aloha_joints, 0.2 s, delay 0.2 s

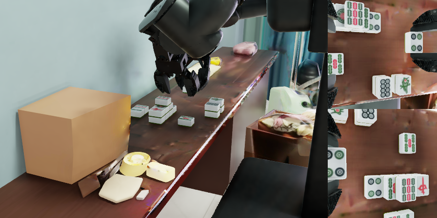R joints -10 -52 41 -122 7 39 58, 304 -136 71, -1 48 -88, 100 1 0, 45. L joints -30 45 -62 -132 4 64 -45, 280 33 105, 0 -48 -88, -100 0 0, 62. Camera -135 1104 478, 38 -86 -35, -92 -40 0
[-0.517, 0.787, -1.087, -2.307, 0.066, 1.121, -0.790, 0.75, -0.176, -0.912, 0.708, -2.124, 0.125, 0.677, 1.005, 0.55]

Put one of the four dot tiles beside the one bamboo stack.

[-0.517, 0.787, -1.087, -2.307, 0.066, 1.121, -0.790, 0.75, 0.083, -1.097, 0.577, -2.258, 0.028, 0.599, 0.846, 0.40]
